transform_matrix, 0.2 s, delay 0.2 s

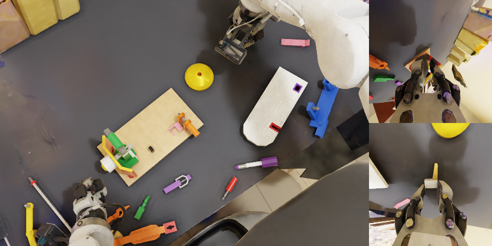R 528 -350 40, -4 15 -99, 94 34 1, 29. L 420 162 94, 70 -20 -68, 71 6 71, 0. Camera 208 46 1001, 22 -15 -96, -56 -83 0
right matrix: -0.335 0.941 -0.042 0.528 0.929 0.337 0.152 -0.350 0.158 0.012 -0.987 0.040; gripper: 0.029
left matrix: 0.097 0.705 0.702 0.420 0.978 0.061 -0.197 0.162 -0.182 0.706 -0.684 0.094; gripper: 0.000

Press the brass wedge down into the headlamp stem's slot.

right matrix: -0.334 0.942 -0.039 0.529 0.930 0.336 0.152 -0.351 0.156 0.015 -0.988 0.060; gripper: 0.000
left matrix: 0.096 0.705 0.702 0.420 0.979 0.062 -0.196 0.162 -0.182 0.706 -0.684 0.094
